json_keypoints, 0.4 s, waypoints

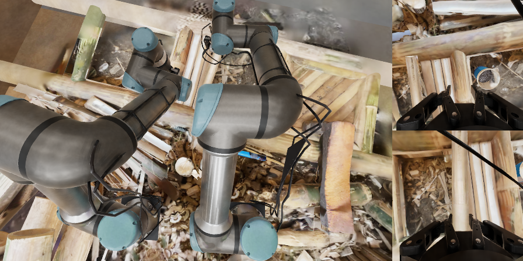R 755 -82 172, 3 -1 -100, 30 95 0, 46. L 622 139 207, 16 -9 -98, 35 94 -3, 58. Camera 162 -29 1068, 23 3 -97, 5 -100 -2
{"right": {"points": [752.1, -81.3, 292.4, 745.2, -113.2, 172.3, 765.2, -50.7, 172.5]}, "left": {"points": [602.5, 149.8, 324.9, 635.3, 176.1, 205.9, 607.8, 102.6, 207.9]}}

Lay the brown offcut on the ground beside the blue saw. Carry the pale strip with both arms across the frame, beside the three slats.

{"right": {"points": [769.4, -108.5, 266.0, 771.3, -121.9, 146.1, 776.8, -96.6, 146.1]}, "left": {"points": [683.8, 282.4, 310.5, 691.9, 305.9, 189.1, 677.9, 246.3, 192.1]}}
